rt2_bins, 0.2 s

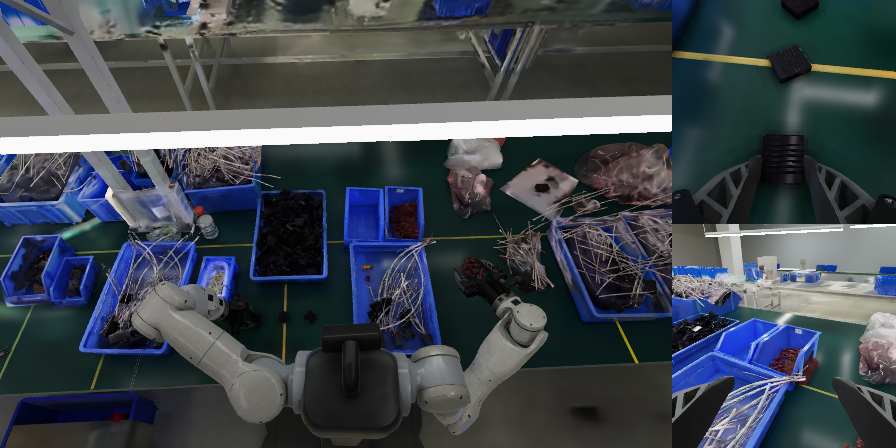R 359 -401 275, 88 37 -28, 39 -92 1, 82. L 308 331 21, 5 -52 -85, -99 -10 1, 33. Camera -157 36 1321, 56 -2 -83, -4 -100 -1

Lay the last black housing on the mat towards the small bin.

0 128 128 128 128 128 128 0 127 129 126 128 128 128 194
